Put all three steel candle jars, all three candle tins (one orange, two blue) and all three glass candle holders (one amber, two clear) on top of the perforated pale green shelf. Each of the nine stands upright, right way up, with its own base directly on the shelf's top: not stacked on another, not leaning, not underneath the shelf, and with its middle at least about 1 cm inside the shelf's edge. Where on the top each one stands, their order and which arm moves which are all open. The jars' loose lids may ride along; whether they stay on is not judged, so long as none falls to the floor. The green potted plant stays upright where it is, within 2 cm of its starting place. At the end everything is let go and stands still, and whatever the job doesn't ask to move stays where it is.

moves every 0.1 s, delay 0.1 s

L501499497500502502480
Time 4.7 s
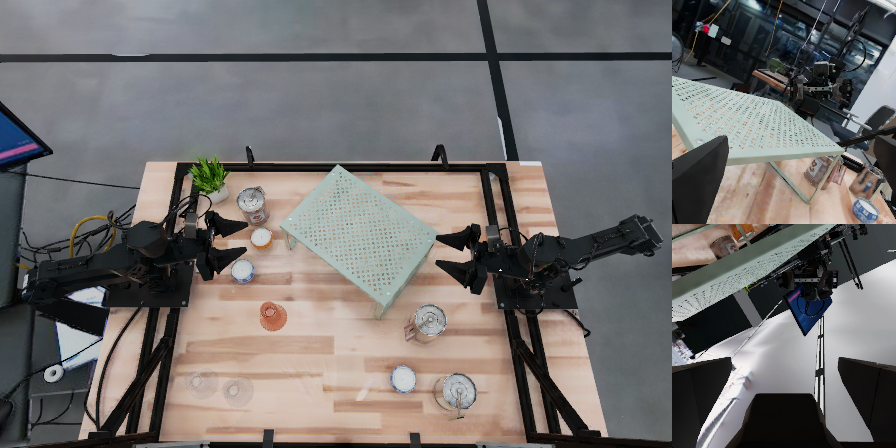C565 R556707334402502521481453414080 L453707340598493519514458411080

L502498494500503504480
L502505486501507509487
L501514480502510513500
L500524474507513518500
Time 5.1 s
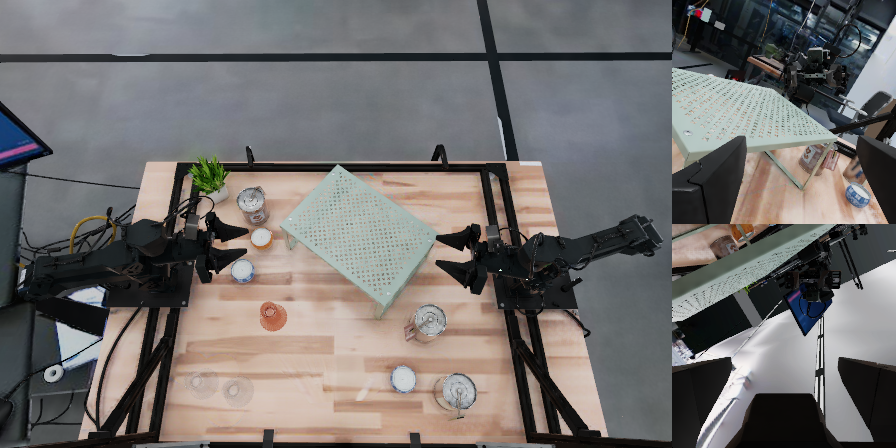C565 R556707334402502521481453414080 L453708336599501512512459409060

L499529469511514520500
L498531468516514522500
L499531469518513522500
L498527469517512522500
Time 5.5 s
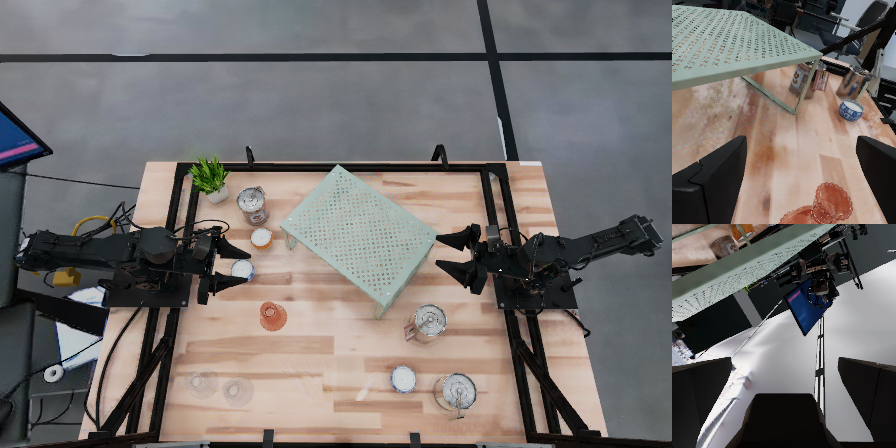C565 R556707334402502521481453414080 L453720324595529495502477403060

L496524468517511522500
L497522472513509518500
L499522476510507515500
L502518485505504510500
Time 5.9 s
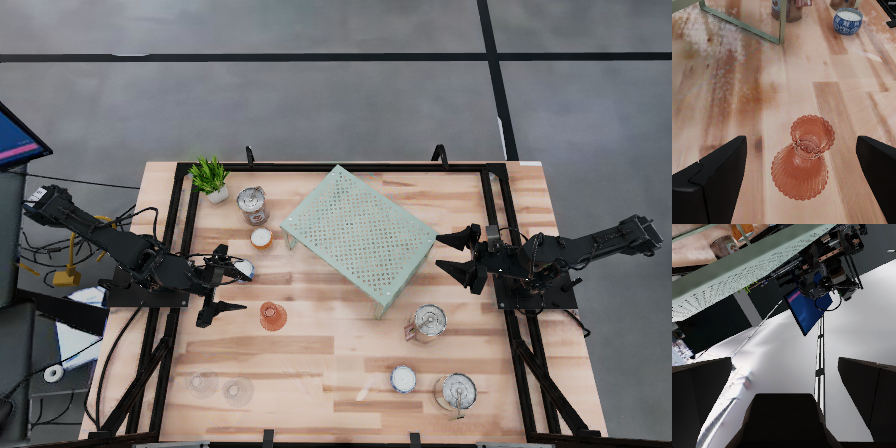C565 R556707334402502521481453414080 L452730313583556491492497400060

L505513492502502505500
L504508498
L501502499
hold
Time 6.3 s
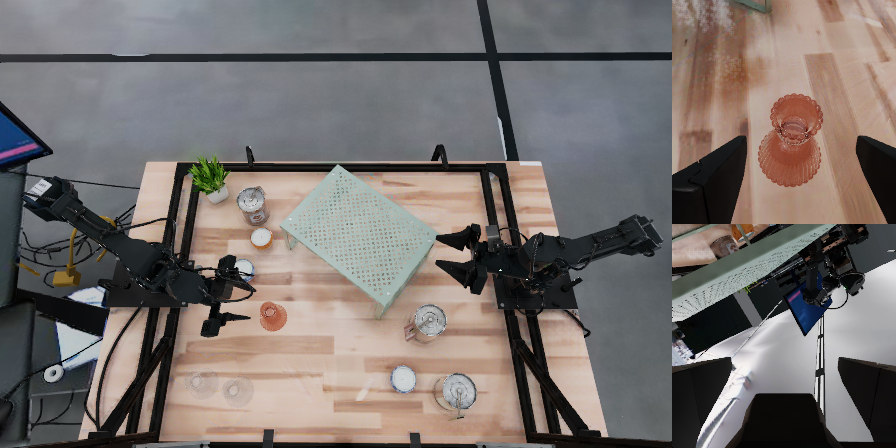C565 R556707334402502521481453414080 L453735309577563491489500401060

hold
hold
hold
L505505499
L509509499
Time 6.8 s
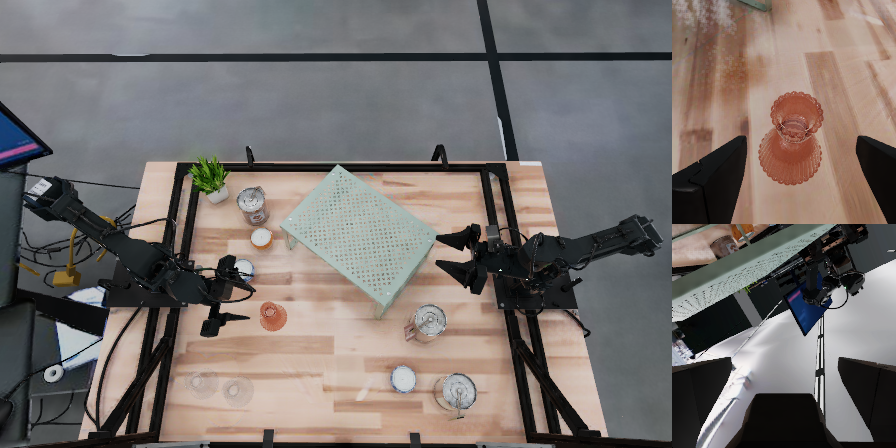C565 R556707334402502521481453414080 L453735309577563491489500401060

L515518498
L520524497
L519521497
L515516498501500499500
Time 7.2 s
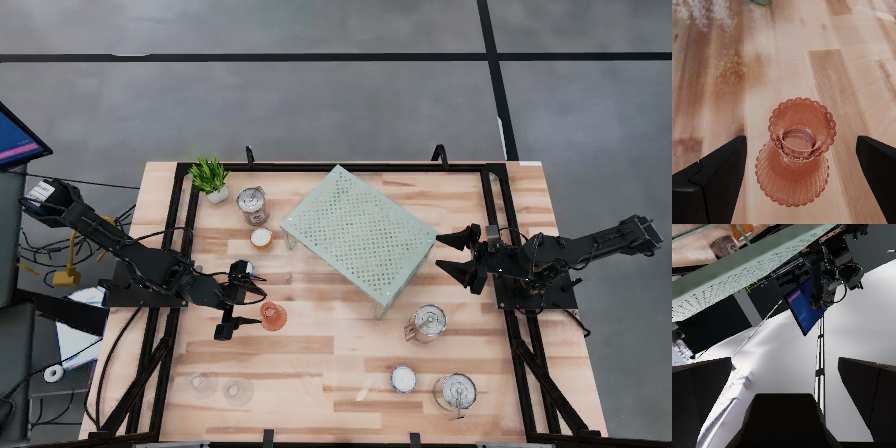C565 R556707334402502521481453414080 L459742309577563492489500401060

L510511499
L507508499
L503504500500500500460
L501502500500500501460
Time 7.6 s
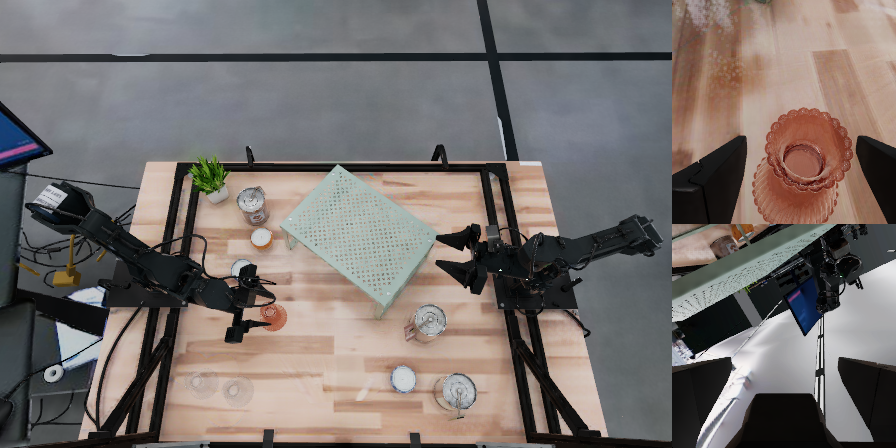C565 R556707334402502521481453414080 L463746308578562493490501401054

L500501500500500501460
L499501499500500500462
L499500500500500500462
L499501500500501501462
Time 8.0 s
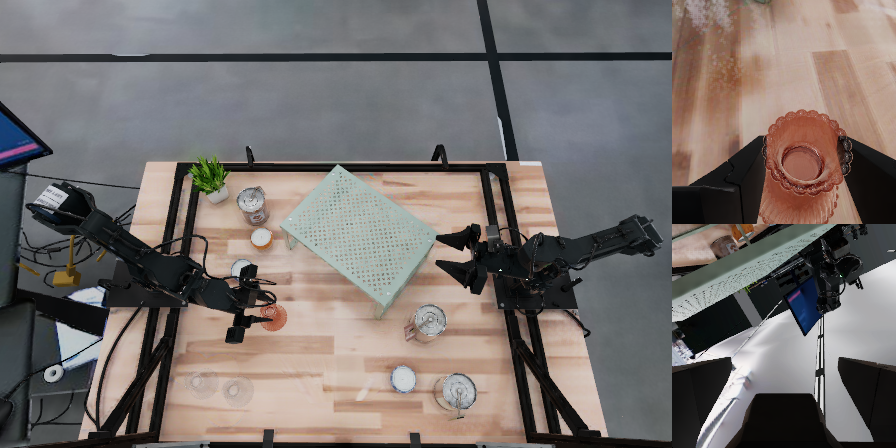C565 R556707334402502521481453414080 L464746308578562492489501401038

hold
L501493500
L501485500
L514470502500499500490
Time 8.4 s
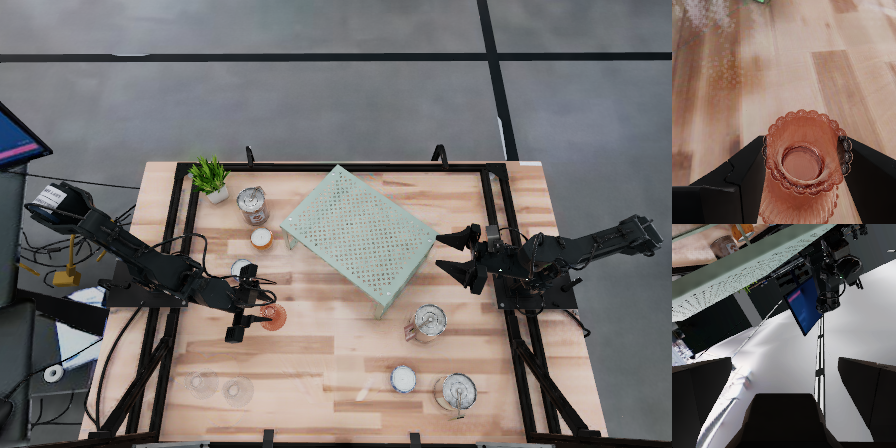C565 R556707334402502521481453414080 L464745308577563492489501401038

L527459505500498499490
L542449507499497499490
L549447507499497500490
L552443507
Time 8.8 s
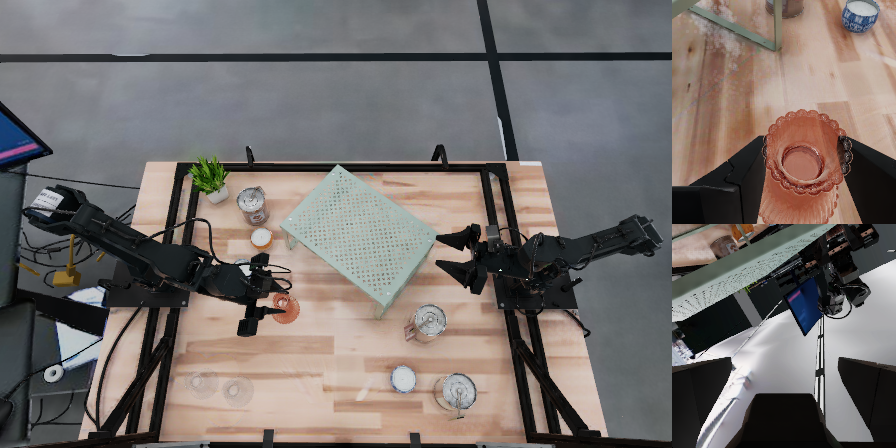C565 R556707334402502521481453414080 L476729310577563494492500400038

L549443506500498499490
L553446511
L556451514500498500490
L561466522500497500490
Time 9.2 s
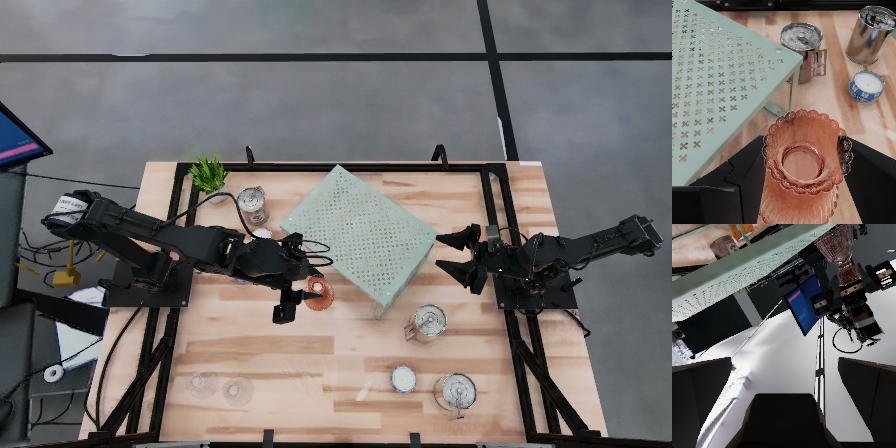C565 R556707334402502521481453414080 L497707314578563496495500400038

L565479526500497500490
L569494532500497500490
L568499531500497499490
L561506529500497499490
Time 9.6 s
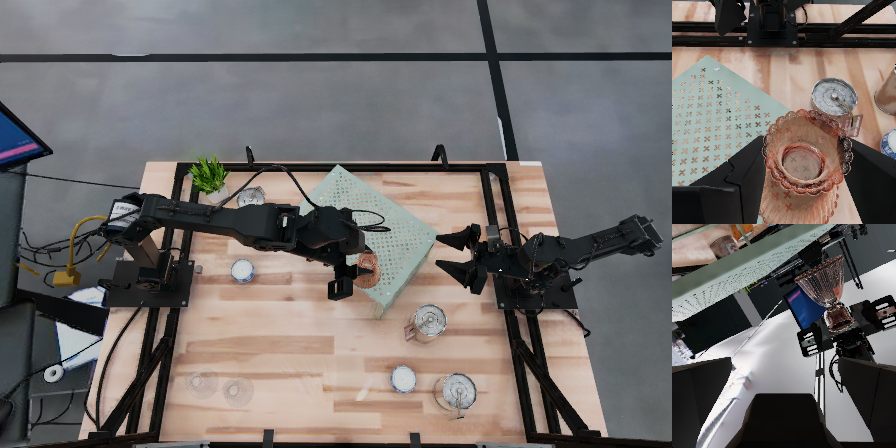C565 R556707334402502521481453414080 L524701325578563500500500400038

L553510525500497500490
L533514515
L517517507
L506514502
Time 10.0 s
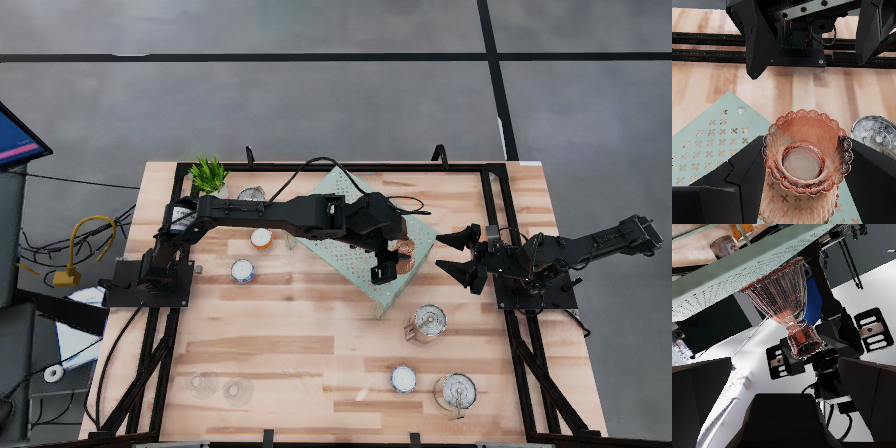C565 R556707334402502521481453414080 L541706333577563503503500400038

L502509501
L500504501
L499504501
L500503500
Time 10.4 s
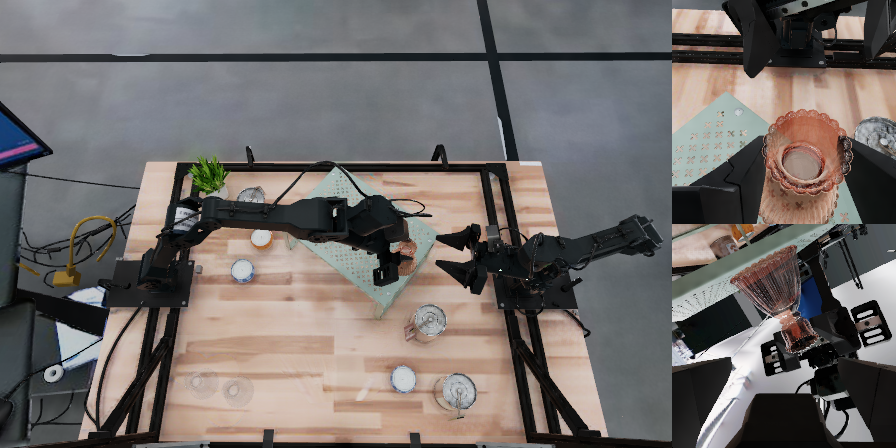C565 R556707334402502521481453414080 L542708334578562502503500400038

L500504500
L500503500
L500502500
L500502500
L499503500
L500503500
L500504500
L500504500
L499503500
L499503500
L500503500
L500503500
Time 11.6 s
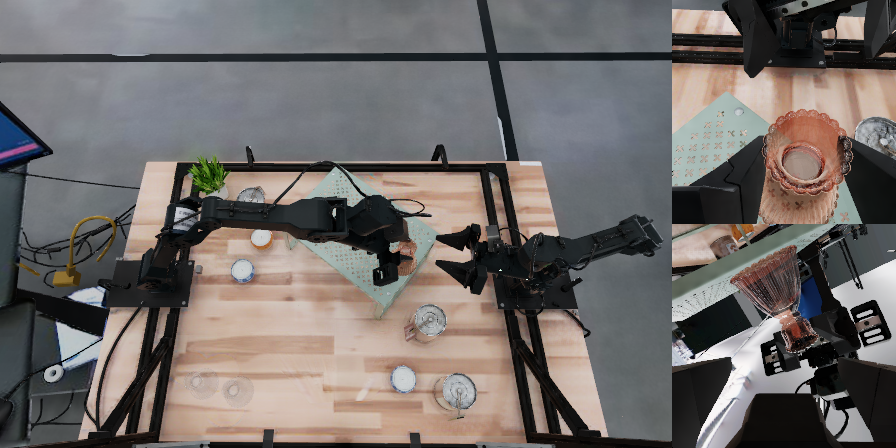C565 R556707334402502521481453414080 L542708334578562502503500400038

L500503500
L500503500
L500503500
L500503500
L500503500
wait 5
L500502500500500500516
L499501500500500500516
L494497500500500500515
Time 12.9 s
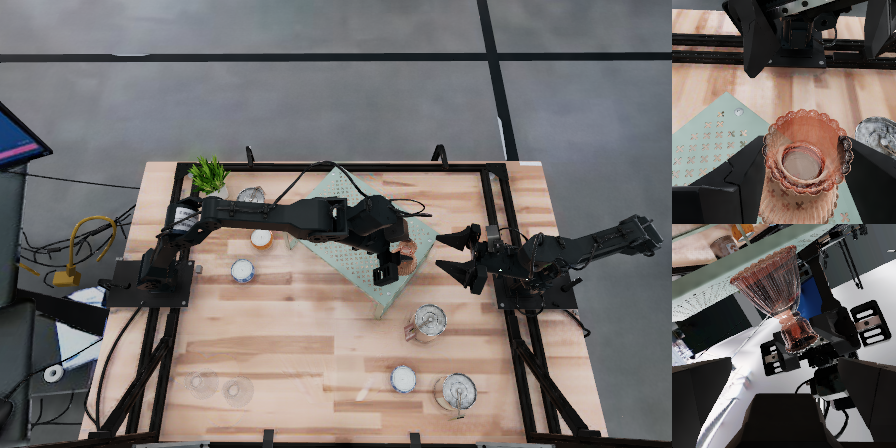C565 R556707334402502521481453414080 L542709334578563502503500400045

L490488499
L480478497
L471471495
L469480482500501501526
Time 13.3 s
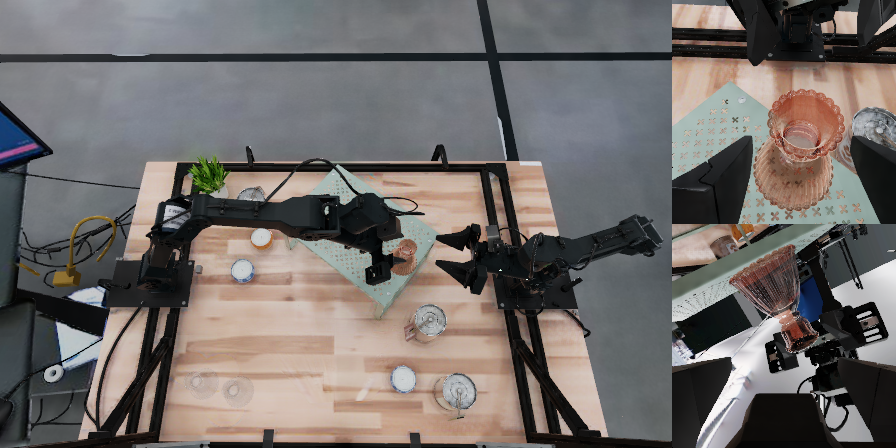C565 R556707334402502521481453414080 L536706333578563502503500400054

L472493469500502501526
L479512451500504502516
L483523440500504502500
L489531436500505502500
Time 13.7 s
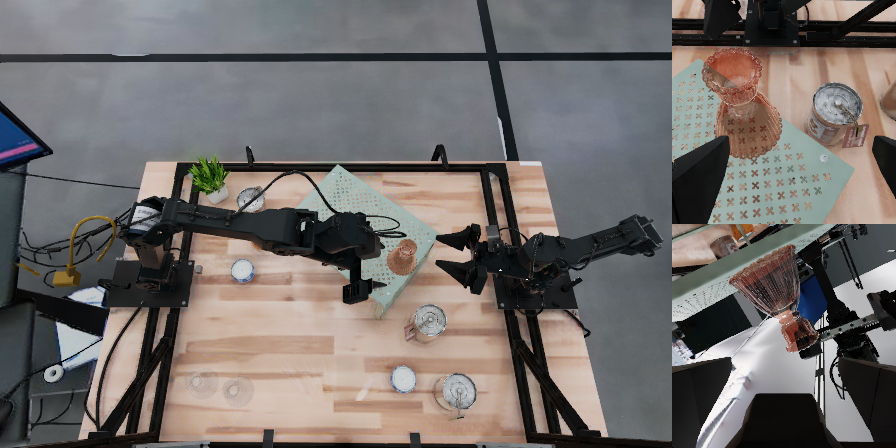C565 R556707334402502521481453414080 L526706319576565499499500400079

L494533437500505502500
L501537441500505502500
L505541442500506503500
L510546450500507503500
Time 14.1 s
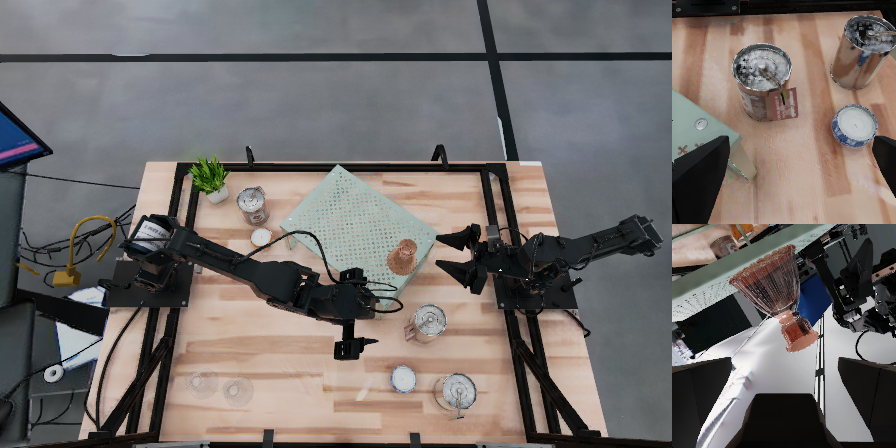C565 R556707334402502521481453414080 L524721294573568494492501400079

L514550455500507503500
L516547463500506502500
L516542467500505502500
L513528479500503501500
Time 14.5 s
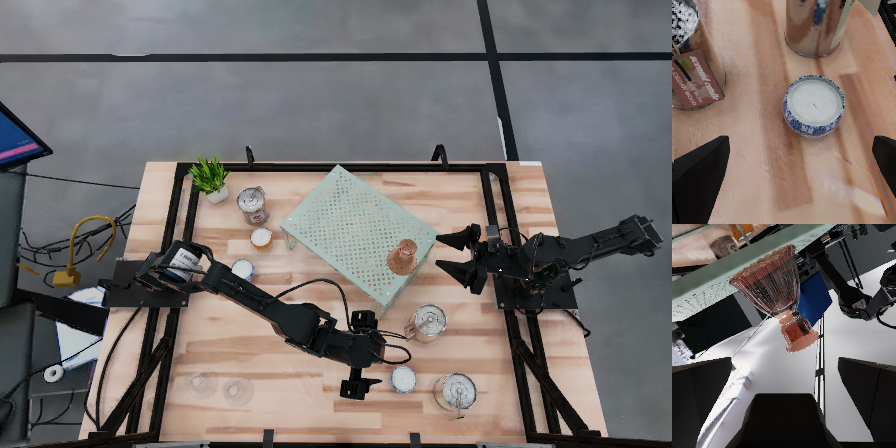C565 R556707334402502521481453414080 L529742278568572489483501401079

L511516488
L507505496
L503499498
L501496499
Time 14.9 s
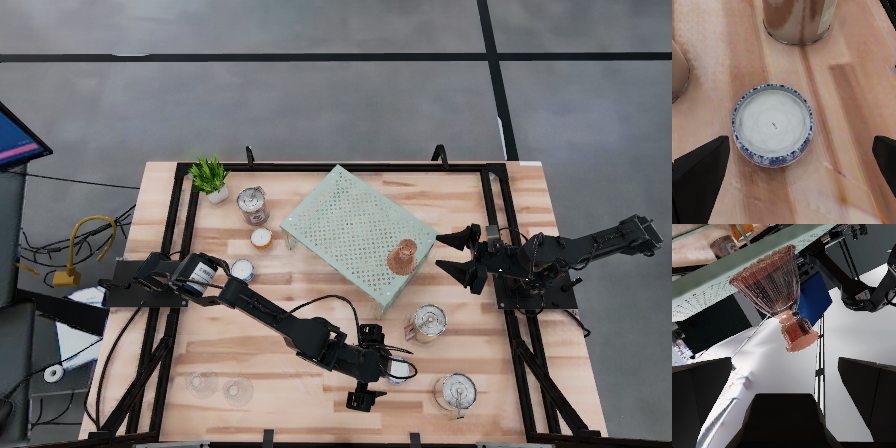C565 R556707334402502521481453414080 L532749273567573488481501402079

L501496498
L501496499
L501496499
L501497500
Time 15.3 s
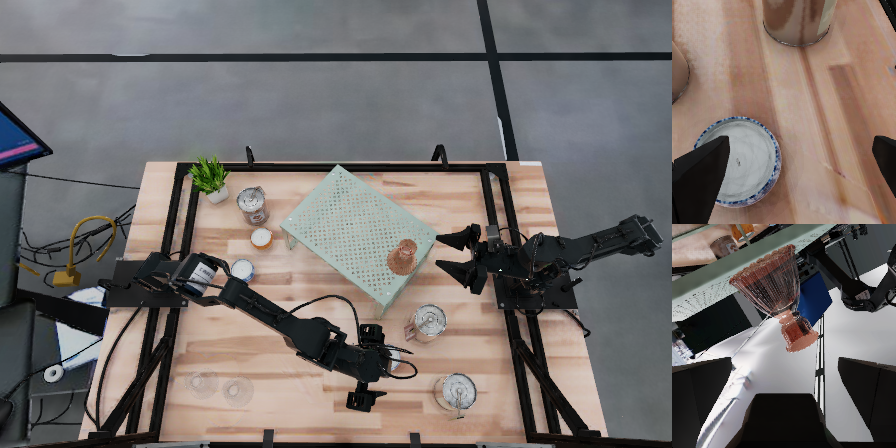C565 R556707334402502521481453414080 L532749273567573488481501402079

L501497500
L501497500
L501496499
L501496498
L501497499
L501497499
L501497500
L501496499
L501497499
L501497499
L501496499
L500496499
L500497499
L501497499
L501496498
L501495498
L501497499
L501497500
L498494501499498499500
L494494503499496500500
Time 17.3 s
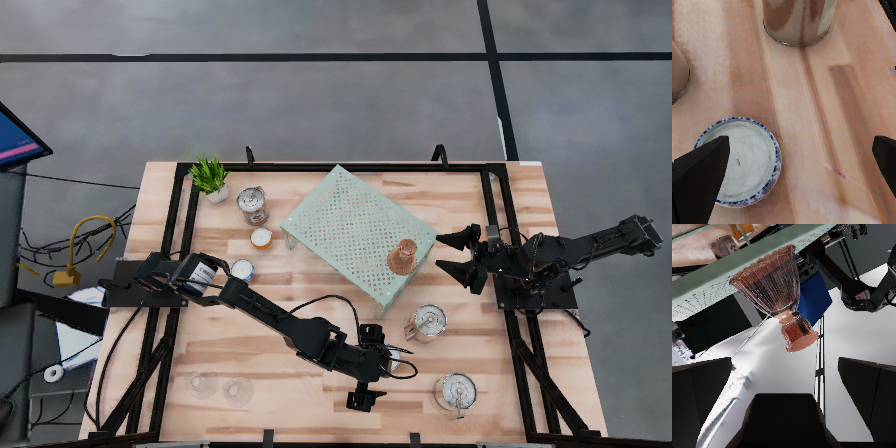C565 R556707334402502521481453414080 L531749274567573488481501402079

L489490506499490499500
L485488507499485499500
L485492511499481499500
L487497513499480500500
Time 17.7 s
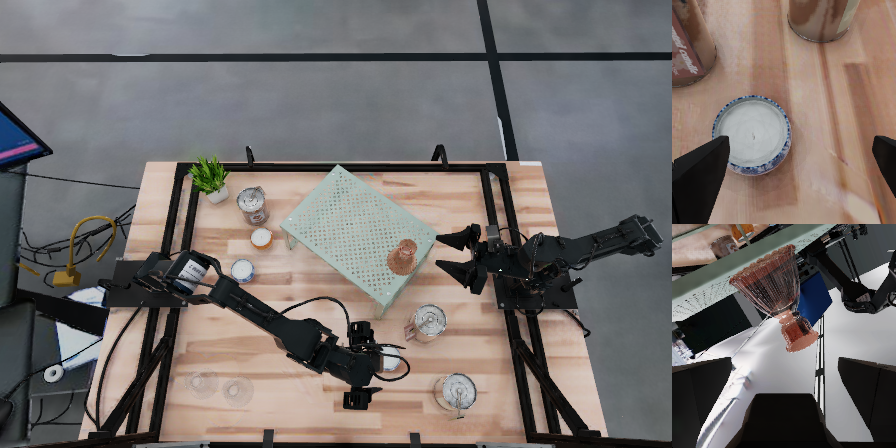C565 R556707334402502521481453414080 L527747276569573498497500400079

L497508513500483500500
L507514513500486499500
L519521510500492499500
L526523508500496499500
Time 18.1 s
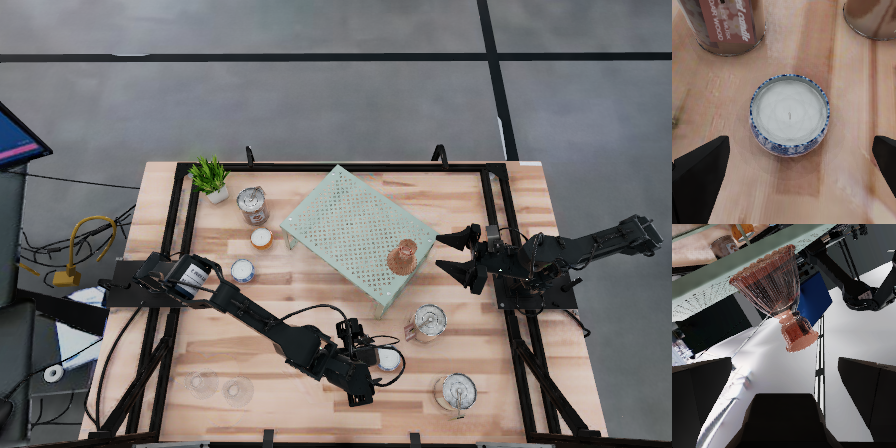C565 R556707334402502521481453414080 L526751282567573514519501402079

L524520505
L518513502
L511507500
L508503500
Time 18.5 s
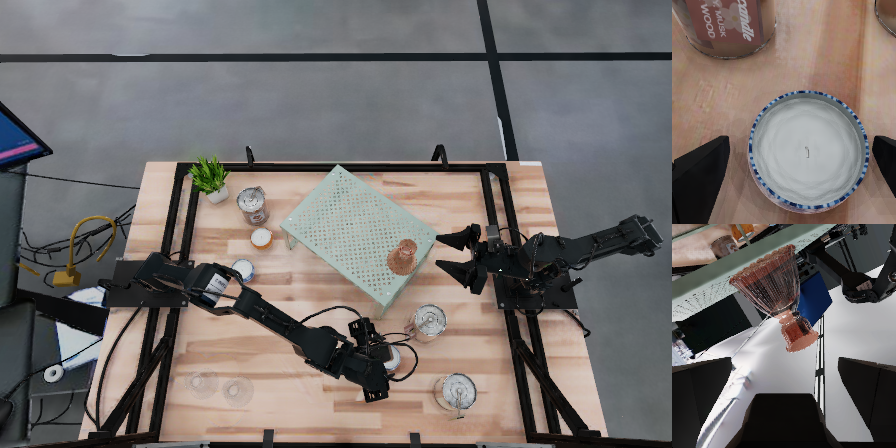C565 R556707334402502521481453414080 L534760284567573516522501402079

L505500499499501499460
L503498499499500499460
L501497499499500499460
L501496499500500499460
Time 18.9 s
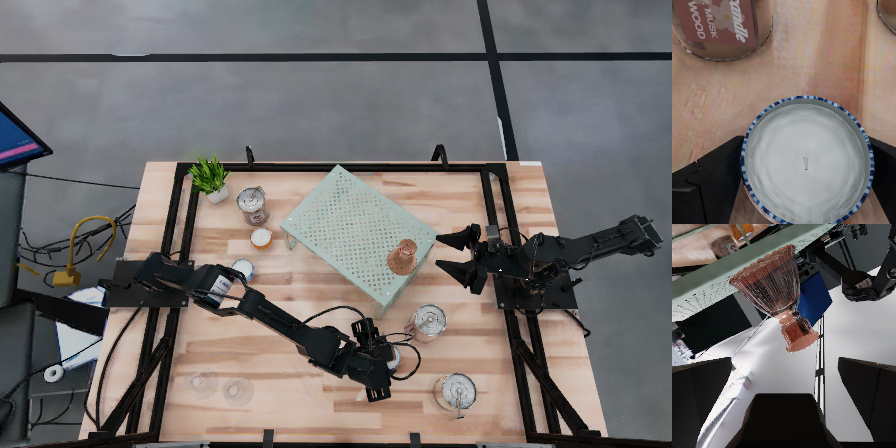C565 R556707334402502521481453414080 L535761284567573515521501402062

L501496499500500499460
L501496499500500499460
L501496499
L501496499
L501496498
L501497499
L501496499
L501496499
L501497499
L501497499
L501496499
L501496499
L501497499
L501497499
L501496499
L501496499
L501497499
L501497499
L501496499
L501496499
L501497499
L501497499
L501496499
L501489499
L500482499
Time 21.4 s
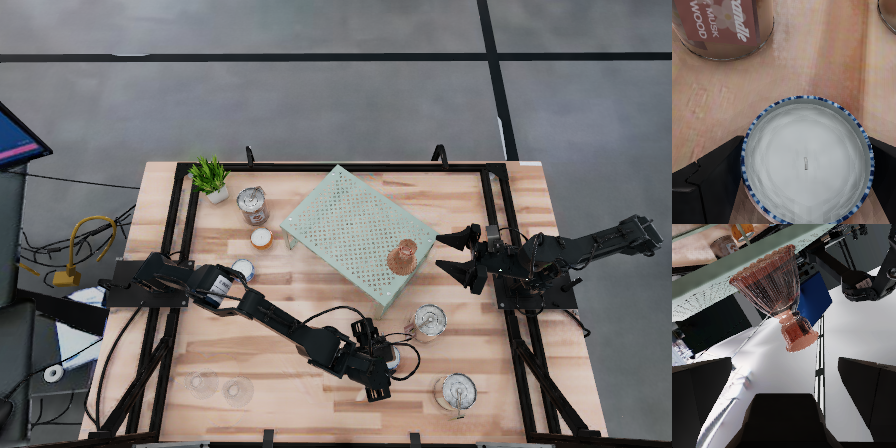C565 R556707334402502521481453414080 L535761284567573515521501402062

L490465498
L479452497499499499490
L473439506
L473434516
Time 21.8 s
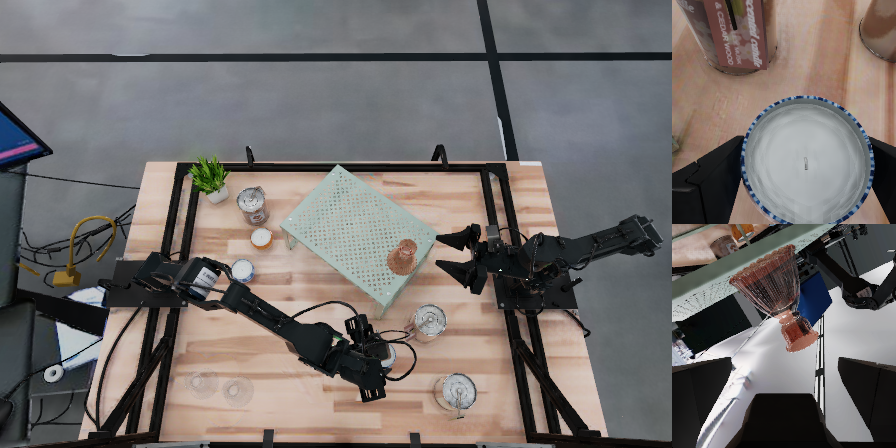C565 R556707334402502521481453414080 L530748284567573516522501402062

L480434532
L486436539500501499490
L493451552
L498463560500502500490
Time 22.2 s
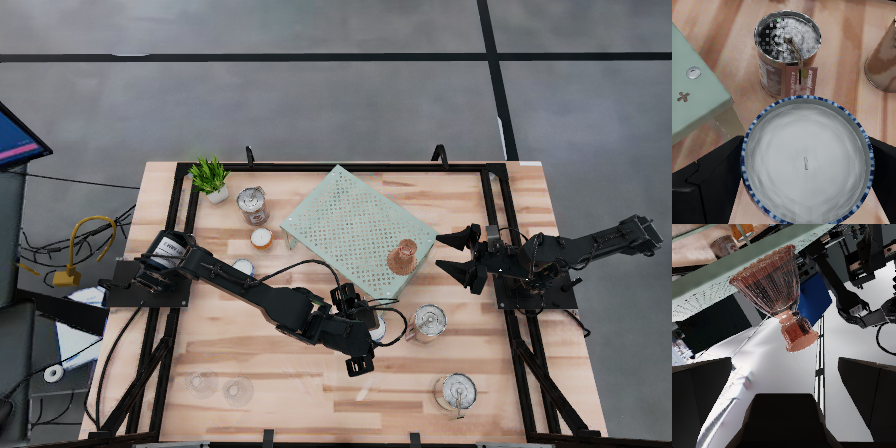C565 R556707334402502521481453414080 L523723297567573516522501402062

L504485558
L507501553500502499490
L505513531
L503515513
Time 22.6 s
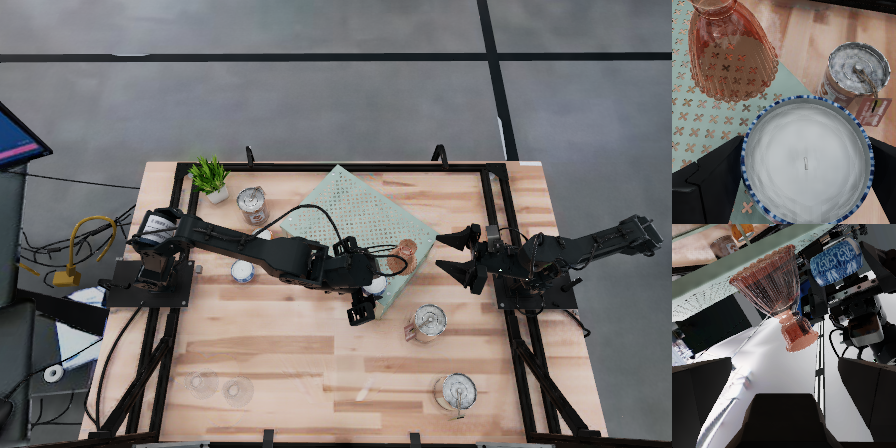C565 R556707334402502521481453414080 L524719319567573514520501402062

L502510501
L501505501
hold
hold
